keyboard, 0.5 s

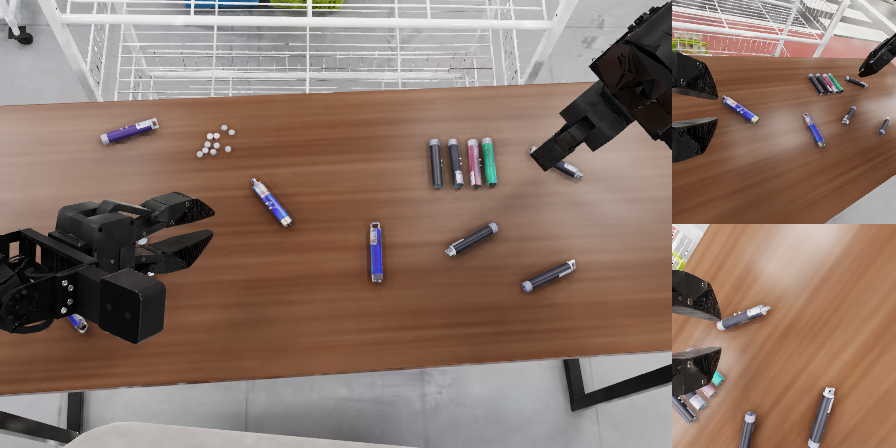R 297 802 388, -11 99 11, -75 -1 -66, 27. L -104 760 272, 60 66 45, -11 62 -77, 19. Camera 901, 5 94 34, 100 -5 0

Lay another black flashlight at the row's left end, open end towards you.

R> d18 w2 q13 j1 L> d19 r6 w2 i16 e12 j3
